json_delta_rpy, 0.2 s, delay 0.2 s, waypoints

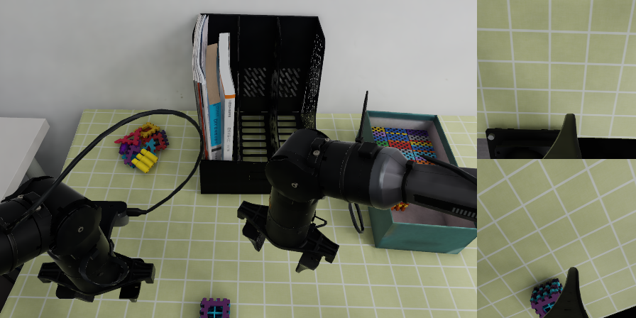R 189 -37 119, 0 0 -100, -48 -88 0, 62. L 131 213 104, 0 0 -100, 1 -100 0, 56. Camera -55 34 629, 65 -1 -76, 1 -100 1

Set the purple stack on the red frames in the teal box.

{"right": {"position": {"x": -34.5, "y": 60.4, "z": -9.8}, "rotation": {"roll": -0.5, "pitch": 0.1, "yaw": 16.3}, "grip": 0.63}, "left": {"position": {"x": -5.0, "y": 44.1, "z": -14.5}, "rotation": {"roll": 1.4, "pitch": 1.0, "yaw": -0.7}}}
